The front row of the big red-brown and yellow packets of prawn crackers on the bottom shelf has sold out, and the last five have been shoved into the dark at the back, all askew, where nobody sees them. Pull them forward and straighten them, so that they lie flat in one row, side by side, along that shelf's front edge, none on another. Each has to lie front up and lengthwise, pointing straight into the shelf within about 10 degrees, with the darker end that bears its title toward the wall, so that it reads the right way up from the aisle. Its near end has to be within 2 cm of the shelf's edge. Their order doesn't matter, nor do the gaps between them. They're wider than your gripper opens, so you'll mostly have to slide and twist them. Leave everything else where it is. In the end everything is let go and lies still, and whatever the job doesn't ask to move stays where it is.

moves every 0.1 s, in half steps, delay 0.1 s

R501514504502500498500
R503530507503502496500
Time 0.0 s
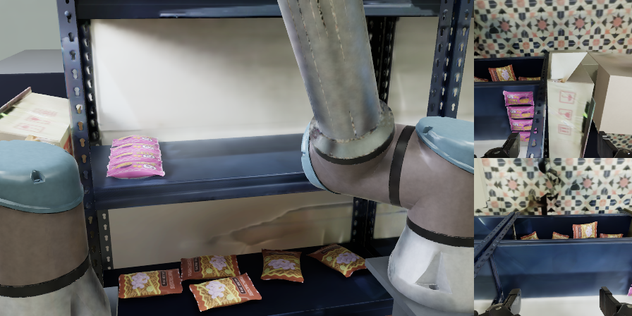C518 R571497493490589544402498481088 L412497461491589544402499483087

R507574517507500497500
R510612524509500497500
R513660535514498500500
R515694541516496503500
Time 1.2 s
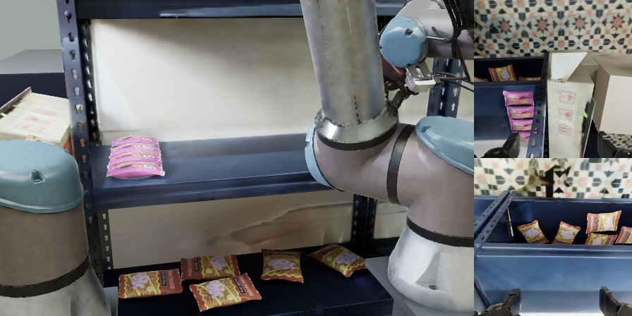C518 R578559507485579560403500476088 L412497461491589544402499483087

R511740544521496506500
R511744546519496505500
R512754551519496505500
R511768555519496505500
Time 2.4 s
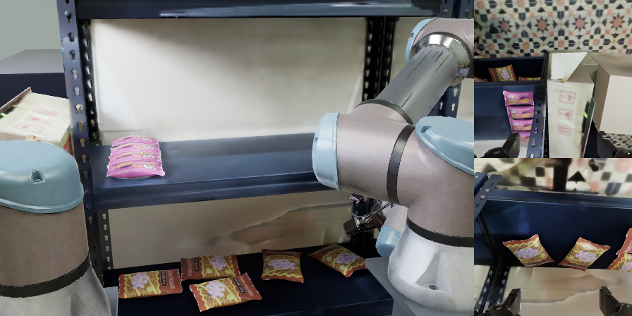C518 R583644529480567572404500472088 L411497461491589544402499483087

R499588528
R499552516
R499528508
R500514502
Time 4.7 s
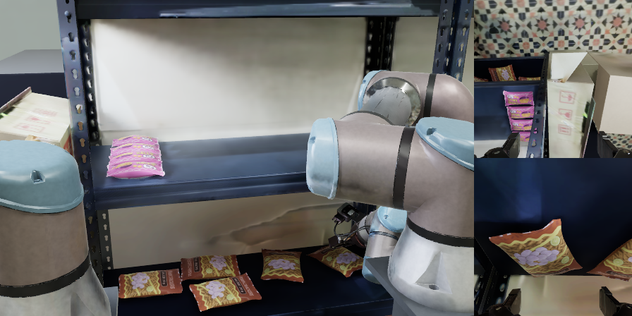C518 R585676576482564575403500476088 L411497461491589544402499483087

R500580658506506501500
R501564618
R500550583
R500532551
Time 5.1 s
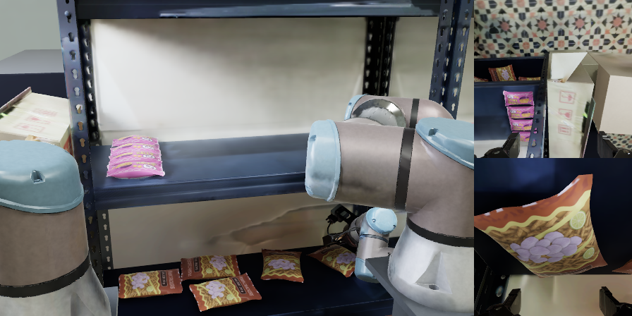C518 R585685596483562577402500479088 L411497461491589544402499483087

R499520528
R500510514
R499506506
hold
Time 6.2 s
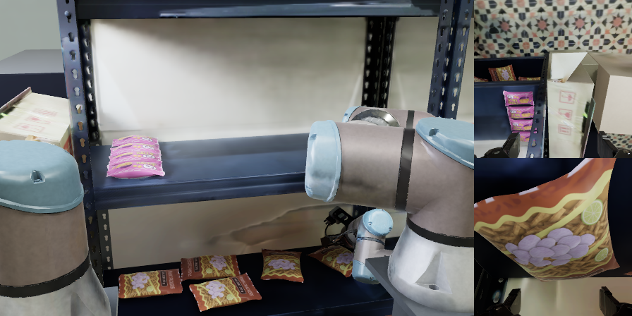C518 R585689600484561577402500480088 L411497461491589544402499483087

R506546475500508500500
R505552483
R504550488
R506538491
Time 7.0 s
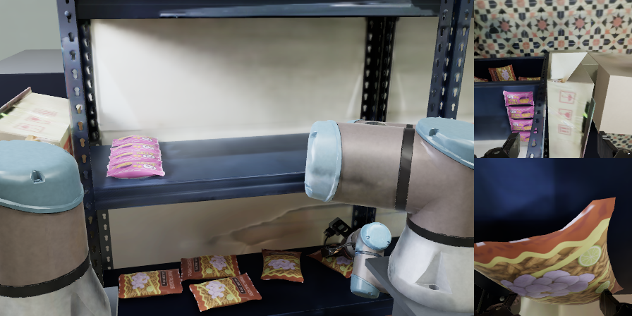C518 R586697596487561578401500484088 L411497461491589544402499483087

R549508415498534500500
R559506398498542500500
R563506389498546502500
R563506387498548502500
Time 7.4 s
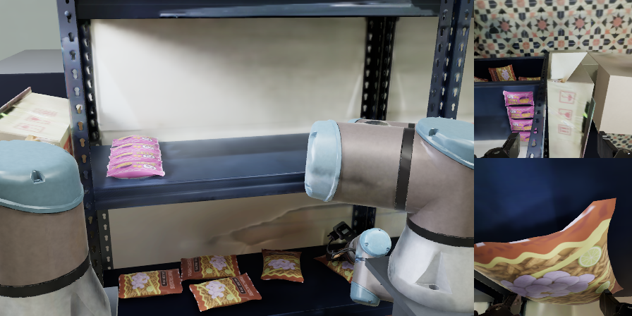C518 R591697588498561579400501496088 L411497461491589544402499483087

R563506389498548502500
R554506406498540502500
R544506420498534502500
R532506444498522500500
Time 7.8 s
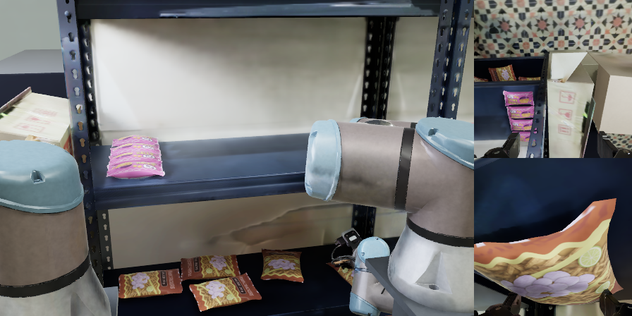C518 R598697576512561578401500515088 L411497461491589544402499483087

R520506463498514500500
R512482478498508500500
R507460485
R493426495
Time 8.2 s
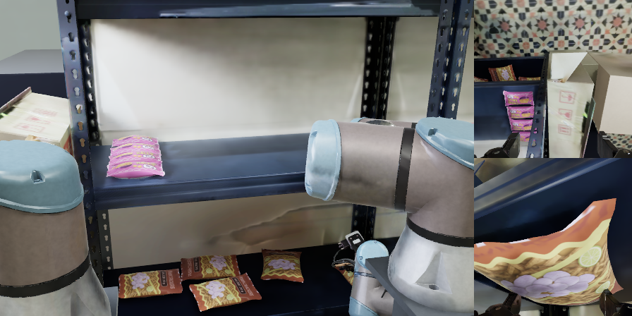C518 R601697571518561577403500522088 L411497461491589544402499483087

R481396505
R444402519
R408420527
R366446541
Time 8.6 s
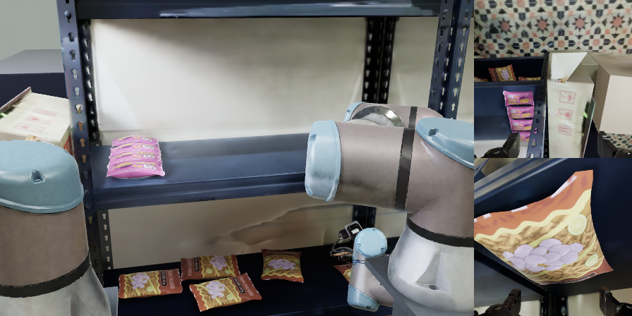C518 R598688571518562576403500523088 L411497461491589544402499483087

R332468549
R308482555
R295488561
R289496562502498500500
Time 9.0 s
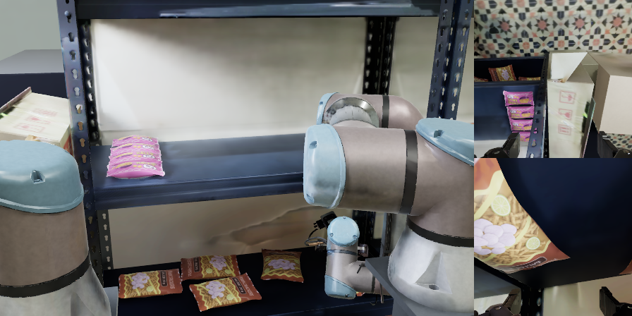C518 R580683576518562576403500523088 L411497461491589544402499483087

R287502562
R304512557
R324524548
R367526535
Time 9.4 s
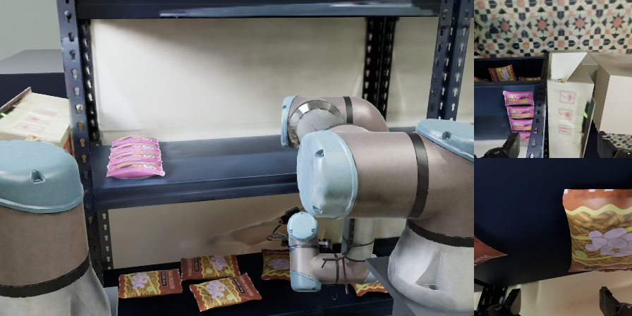C518 R555683584518561577403500523088 L412497461491589544402499483087

R403524524
R441516515
R466510509
R483506505
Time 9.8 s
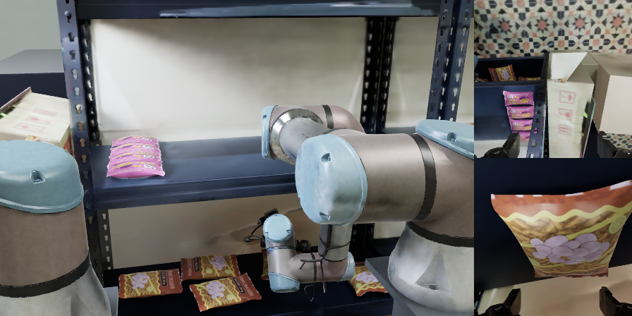C518 R542686587518561577403500522088 L412497461491589544402499483087

R493502503
hold
hold
hold
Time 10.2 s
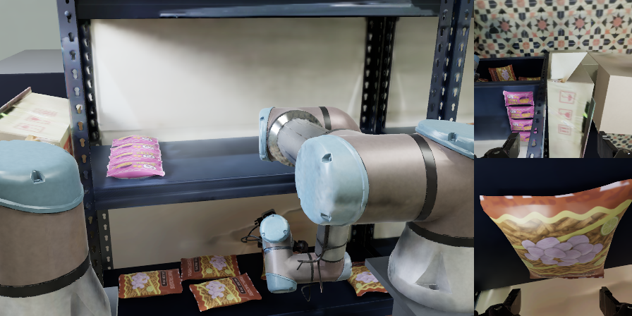C518 R540687588518561577403500522088 L412497461491589544402499483087

R496508499
R492516501
R490538500
R490556500
R494562501
R496564499
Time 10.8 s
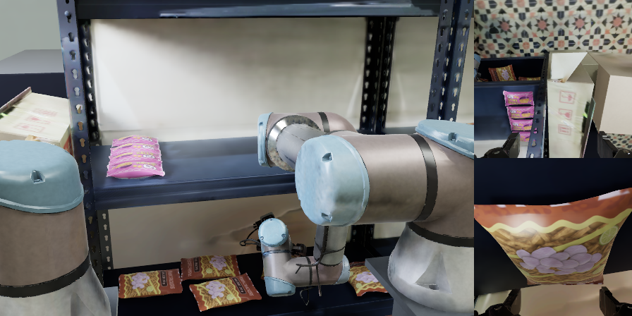C518 R539691588518561577403500522088 L412497461491589544402499483087

R501548496500498500500
R505532495
R519518481500492500500
R534510469500486500500
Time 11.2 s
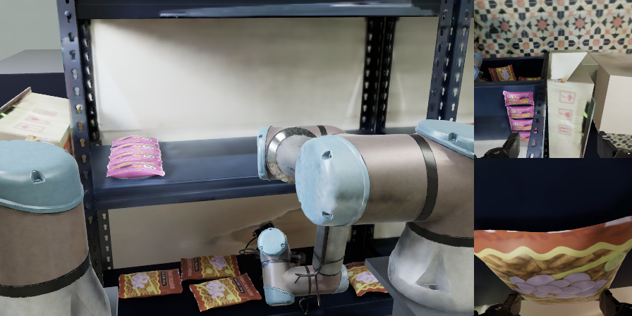C518 R539697587517561577402500522088 L412497461491589544402499483087

R555506448500478500500
R572504431498472500500
R587504417498468500500
R594504408498466500500
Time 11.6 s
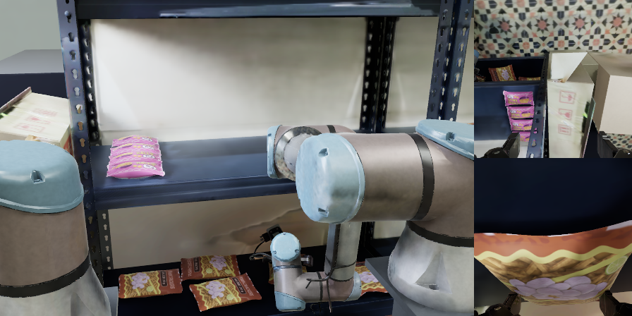C518 R544697583511561579401500514088 L412497461491589544402499483087

R597504403498466500500
R600504401498468500500
R590504410498472500500
R581504418498474500500
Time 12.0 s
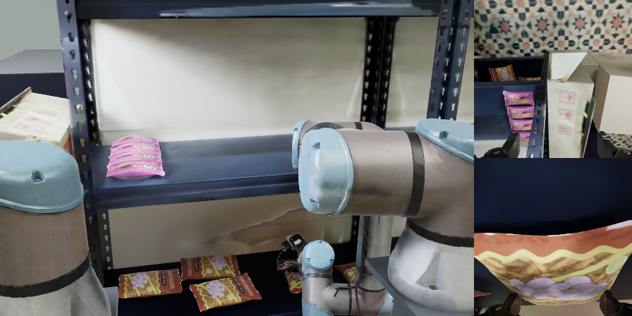C518 R555697572500561579400500500088 L412497461491589544402499483087

R559504439498482500500
R542504454500486500500
R525494472500492500500
R515484482
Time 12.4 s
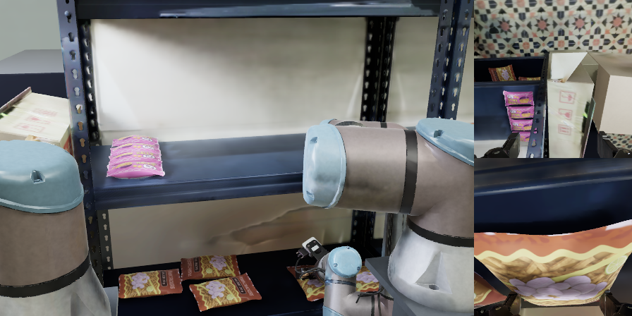C518 R563697565493561579400500491088 L412497461491589544402499483087

R504448488
R499412494
R470400495
R444400493500502500500
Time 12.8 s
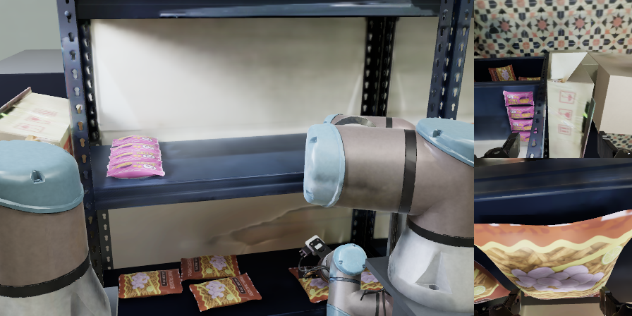C518 R564693562492562578401500490088 L412497461491589544402499483087

R395426485500504500500
R356450478500506500500
R322470472502508500500
R300482469502508500500
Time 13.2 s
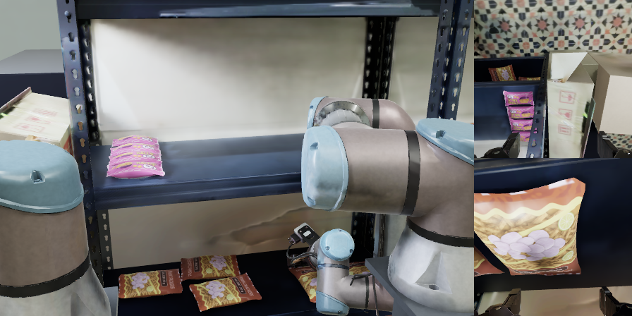C518 R553684561493562578400500491088 L412497461491589544402499483087

R289488467502508500500
R282490468502508500500
R279498465502508500500
R279502465502508500500
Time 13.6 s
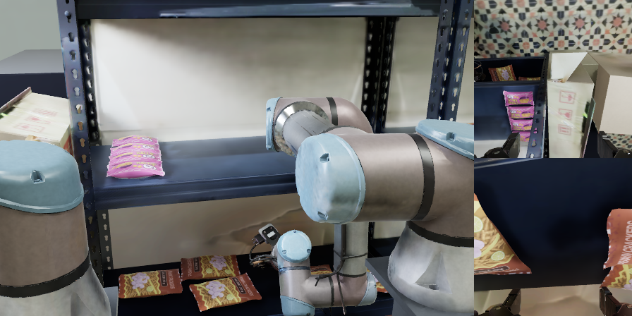C518 R529683557496562578400500494088 L412497461491589544402499483087

R298512469502508500500
R318520472500506500500
R362522477
R402524482
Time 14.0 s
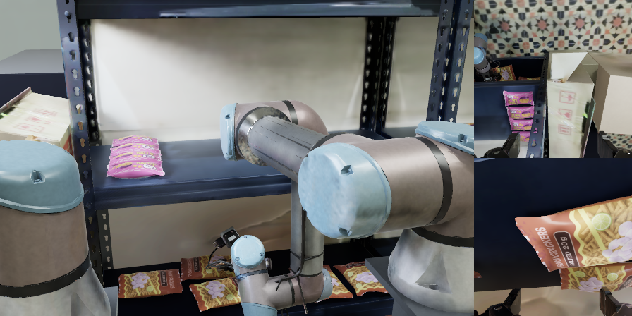C518 R504684553498562579400500498088 L412497461491589544402499483087

R439516488
R467510492
R483506495
R492502499
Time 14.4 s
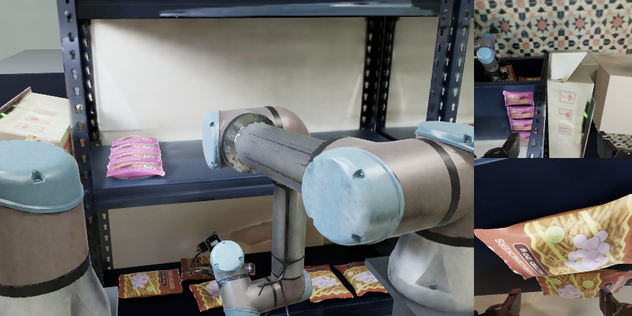C518 R495686552499562579400500498088 L412497461491589544402499483087

hold
hold
hold
hold
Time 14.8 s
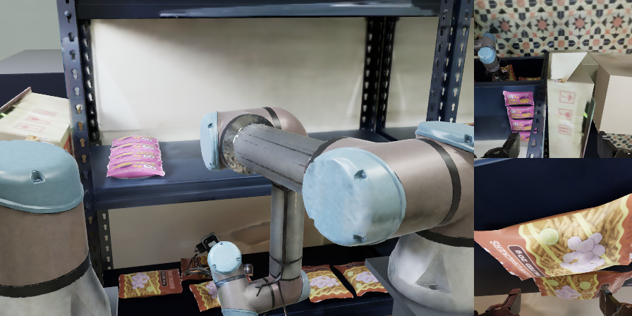C518 R494687551499562578400500498088 L412497461491589544402499483087

hold
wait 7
R496508497
R495516495
R495538493
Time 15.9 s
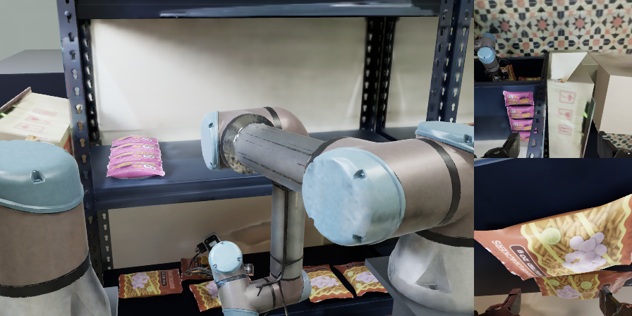C518 R494686552499562579400500498088 L412497461491589544402499483087

R495562491
R497568491
R499570494
R503554492
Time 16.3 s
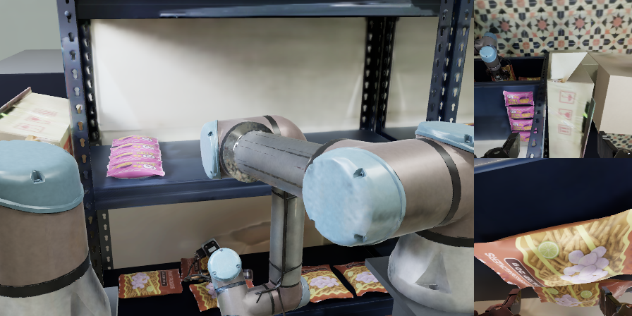C518 R493692551498561579400500498088 L412497461491589544402499483087

R508538491500496498500
R522524487500484498500
R537516484500474498500
R558510481500454500500
